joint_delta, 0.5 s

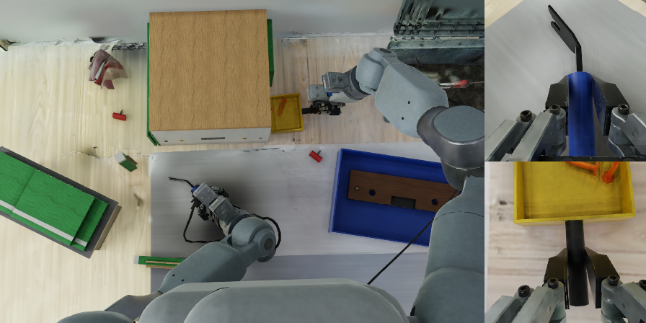R joints -4 68 -84 34 34 8 -44, 511 -179 30, -1 36 -93, 100 5 1, 16. L joints 67 -81 23 -73 -53 -24 -76, 299 151 18, 48 50 -72, 71 -71 -2, 20. Camera 133 31 1330, 18 -1 -98, -3 -100 0

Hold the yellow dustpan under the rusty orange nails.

R500502499495498506497526 L499500501502500500501524
